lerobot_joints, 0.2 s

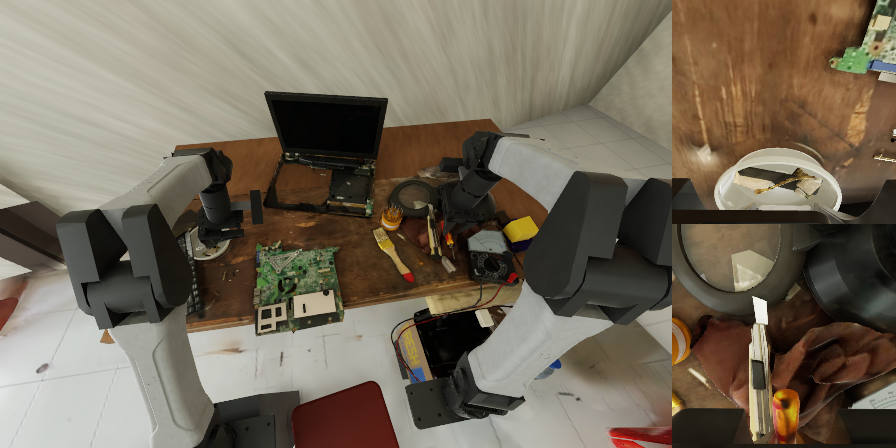R joints -18 110 86 -59 -2 -4, 328 -335 69, 12 -1 -99, -24 -97 -2, 16. L joints -3 132 111 -70 -12 82, 439 286 47, -1 20 -98, -100 -9 -1, 49. Camera 55 3 587, 56 -9 -82, -17 -99 -1
{"right_j1.pos": -18.1, "right_j2.pos": 110.2, "right_j3.pos": 86.4, "right_j4.pos": -59.4, "right_j5.pos": -1.7, "right_j6.pos": -4.1, "right_grip.pos": 22, "left_j1.pos": -2.7, "left_j2.pos": 131.7, "left_j3.pos": 111.0, "left_j4.pos": -70.3, "left_j5.pos": -11.6, "left_j6.pos": 82.0, "left_grip.pos": 66}

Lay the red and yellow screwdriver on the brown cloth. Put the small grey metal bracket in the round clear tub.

{"right_j1.pos": -19.3, "right_j2.pos": 112.2, "right_j3.pos": 87.1, "right_j4.pos": -56.7, "right_j5.pos": -0.9, "right_j6.pos": -4.5, "right_grip.pos": 0, "left_j1.pos": -2.7, "left_j2.pos": 133.1, "left_j3.pos": 112.4, "left_j4.pos": -70.6, "left_j5.pos": -11.7, "left_j6.pos": 82.3, "left_grip.pos": 7}
